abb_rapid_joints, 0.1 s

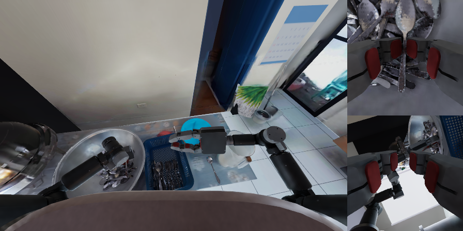R joints -86 92 -106 99 72 -74 -144, 359 13 371, 7 97 -22, -34 -18 -92, 31. L joints -95 -94 134 -79 9 87 -67, 362 352 36, 9 15 -98, 35 -93 -11, 11. Torso joints 269. Base. Head 0 50. Camera 78 0 933, 63 0 -77, 0 -100 0
T_ROB_R: MoveAbsJ [-85.6,92.1,-106.0,99.0,71.7,-73.9,-144.0], vmax, fine, tool0;
T_ROB_R: g_MoveTo 31.0;
T_ROB_L: MoveAbsJ [-94.5,-94.1,134.3,-79.1,9.4,87.3,-67.2], vmax, fine, tool0;
T_ROB_L: g_MoveTo 10.9;
Set_torso [268.6];
Set_base [0.0,0.0,0.0];
Set_head [0.0,50.3];

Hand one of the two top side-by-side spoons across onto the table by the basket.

T_ROB_R: g_MoveTo 35.7;
T_ROB_L: g_MoveTo 10.4;
